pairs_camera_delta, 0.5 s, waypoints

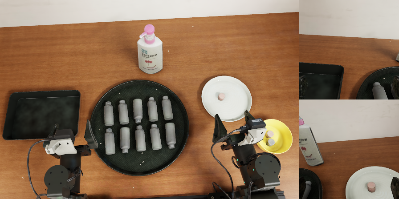R 244 51 741, -19 -88 43, 98 -11 19, 93. L -231 79 750, -9 -88 46, 99 -11 -2, 93. Camera 891, -2 -37 -93

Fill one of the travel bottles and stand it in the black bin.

R: position x=-34 y=-64 z=-11 rotation rx=-5.0 ry=+1.8 rz=-11.4 grip=-34 | L: position x=+16 y=+6 z=+14 rotation rx=-17.4 ry=+2.9 rz=+1.0 grip=-12
